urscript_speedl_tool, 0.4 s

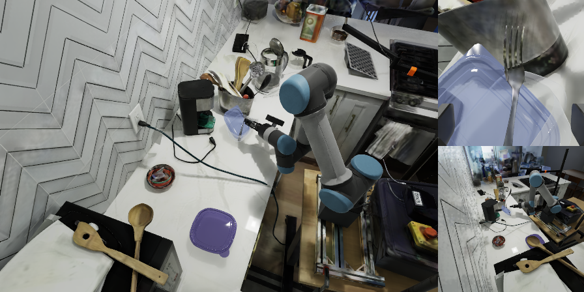R 176 991 952, -41 38 83, 82 56 14, 85. Camera 1093, 1 78 63, 100 -1 0

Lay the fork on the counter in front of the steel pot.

speedl(in_tool([0.030, 0.002, 0.048, 0.00, 0.01, 0.00]), a=5)
rq_move(122)
